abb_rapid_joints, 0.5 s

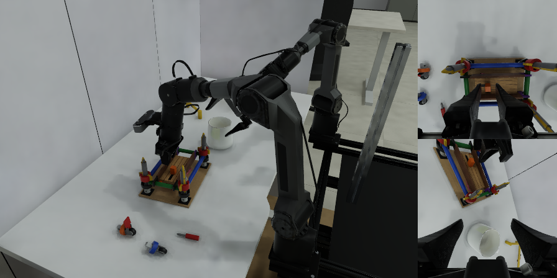R joints 63 99 -69 -48 38 15, 294 29 144, 65 25 -72, 76 -29 58, 99. L joints -16 102 -80 4 62 -22, 376 217 102, 17 0 -99, 10 -100 2, 29. Camera -31 842 643, 34 -77 -55, -91 -41 0
T_ROB_R: MoveAbsJ [63.2,99.5,-68.9,-48.1,38.3,14.9], vmax, fine, tool0;
T_ROB_R: g_MoveTo 98.9;
T_ROB_L: MoveAbsJ [-15.5,101.8,-79.9,3.6,61.5,-22.1], vmax, fine, tool0;
T_ROB_L: g_MoveTo 28.7;

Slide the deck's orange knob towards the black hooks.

T_ROB_R: g_MoveTo 99.8;
T_ROB_L: MoveAbsJ [-17.1,99.4,-74.2,4.9,58.9,-24.4], vmax, fine, tool0;
T_ROB_L: g_MoveTo 28.0;
